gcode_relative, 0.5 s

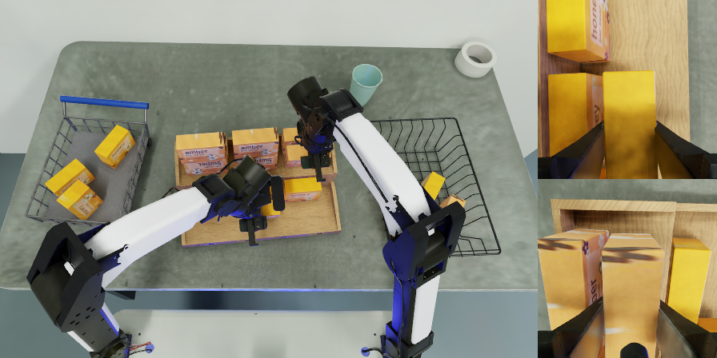R 405 -108 157, 22 2 -98, -97 -11 -22, 34. L 292 0 90, 25 -31 -92, -97 -11 -23, 34. Camera -10 1 883, 43 -2 -90, 0 -100 3

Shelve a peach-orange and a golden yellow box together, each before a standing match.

T1 G91 G1 X2.6 Y0.9 Z-10.8 A0.0 B0.0 C0.0 S22.3
T2 G91 G1 X2.1 Y0.1 Z-10.4 A-0.1 B0.0 C-0.3 S22.1
